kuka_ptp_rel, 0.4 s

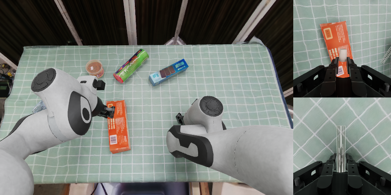R joints 12 12 -3 -154 5 166 -1, 405 -190 22, 0 1 -100, -64 -77 -1, 19. L joints 18 -8 -27 -150 -33 142 -24, 421 148 150, 1 -28 -96, -7 -96 28, 18. Camera 233 2 844, 36 -1 -93, 2 -100 2

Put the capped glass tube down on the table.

R: PTP_REL {A1 0.32, A2 -12.86, A3 -0.49, A4 2.12, A5 -4.46, A6 -16.15, A7 9.70}
R: GRIP(0.0)
L: PTP_REL {A1 -2.13, A2 1.64, A3 -0.65, A4 2.04, A5 -3.21, A6 -0.40, A7 1.03}
L: GRIP(0.0)
